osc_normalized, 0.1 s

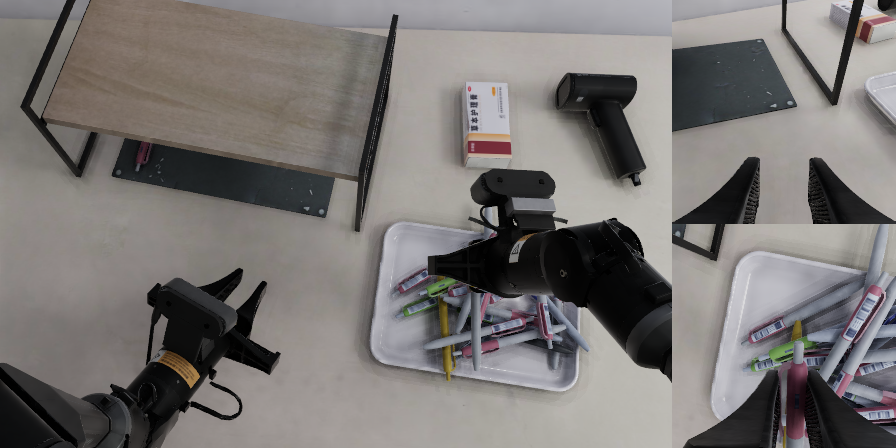R 331 -145 133, 26 26 -93, 11 -96 -24, 14. L 307 117 90, 81 -41 -41, -45 -89 0, 26. Camera 81 0 877, 37 2 -93, 5 -100 0

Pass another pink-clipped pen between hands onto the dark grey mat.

[-0.037, 0.003, -0.011, 0.016, 0.081, -0.201, 1.00, -0.095, -0.128, 0.023, -0.007, -0.015, -0.050, 0.46]
